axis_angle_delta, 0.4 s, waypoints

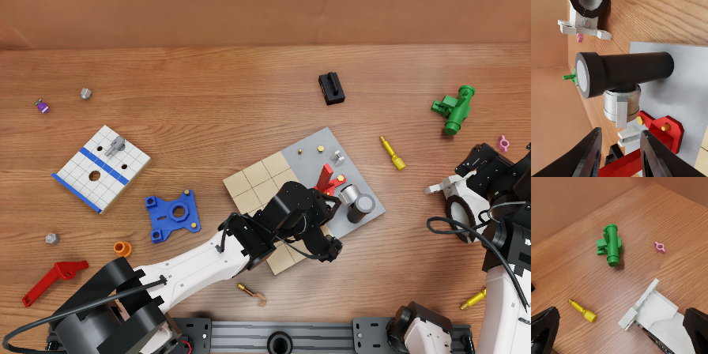R 286 -384 260, 74 -35 -58, -53 -83 -18, 94. L 249 -102 136, 39 -75 -54, -26 47 -84, 29. Camera 25 33 888, 36 0 -93, 0 -100 0

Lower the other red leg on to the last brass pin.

right position: 0.0 0.0 0.0
left position: 0.2 0.4 0.4; rotation: 0.10 -0.30 0.95 1.4; gripper: 3.1
